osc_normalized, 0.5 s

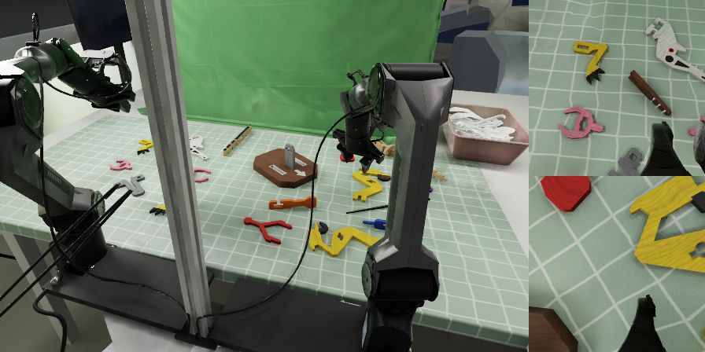R 432 -214 78, 41 -9 -91, -50 -85 -14, 51. L 275 369 229, 74 7 -67, 10 -100 0, 22. Camera -390 -207 531, 81 25 -54, 29 -96 0

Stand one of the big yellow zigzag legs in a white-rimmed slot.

[-0.085, -0.107, -0.042, -0.008, 0.152, -0.180, -0.03, 0.000, 0.000, 0.000, 0.000, 0.000, 0.000, 0.55]
